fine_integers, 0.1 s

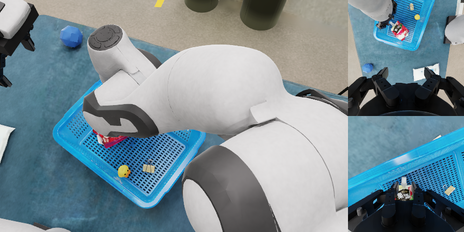R 422 200 72, 3 -4 -100, -65 -76 1, 31. L 331 386 336, 1 2 -100, -100 2 -1, 85. Camera 80 -39 892, 40 14 -91, 32 -95 0
42174,19988,7233,29163,-10838,643,3146,33141,38567,33624,-21909,22252,70,8493

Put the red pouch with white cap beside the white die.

42634,20166,6995,29171,-10833,954,3157,33133,38571,33647,-21913,22254,74,8493
